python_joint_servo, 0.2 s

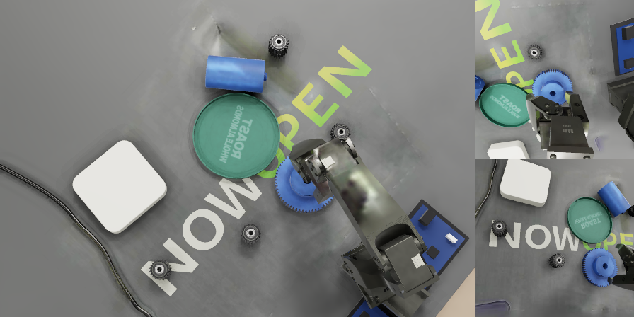R joints 21 -9 36 64 -86, 86 -33 38, -2 1 -100, -95 31 2, 41. Camera 67 103 714, 12 -14 -98, -76 -65 0
arm.servo_j([0.373, -0.154, 0.634, 1.116, -1.508])
arm.gripper.move(0.041)

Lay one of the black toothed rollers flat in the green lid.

arm.servo_j([0.533, -0.105, 0.582, 1.117, -1.731])
arm.gripper.move(0.042)
